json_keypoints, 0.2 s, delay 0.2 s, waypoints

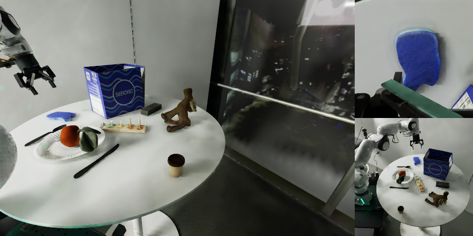R 486 542 123, 13 -29 -95, 99 12 10, 88. Camera 34 -317 374, 83 33 -44, 39 -92 4
{"arm": {"points": [470.0, 576.6, 237.2, 432.6, 536.0, 117.9, 538.9, 548.7, 128.7]}}

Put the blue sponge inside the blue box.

{"arm": {"points": [469.2, 556.4, 168.8, 427.5, 501.5, 56.9, 532.2, 526.0, 57.5]}}
